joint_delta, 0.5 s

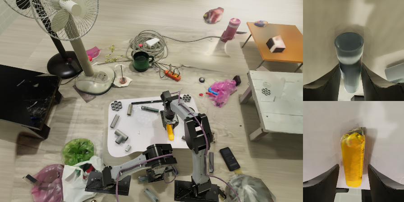R joints 24 124 93 -58 1 11, 341 -74 20, 1 -1 -100, 23 -97 1, 47. L joints -69 149 48 11 0 4, 80 22 -239, 0 -1 -100, -96 -28 0, 31. Camera -110 21 985, 55 3 -84, 9 -100 2

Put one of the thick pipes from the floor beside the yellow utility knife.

R501486495500503501501 L499500495505500499469
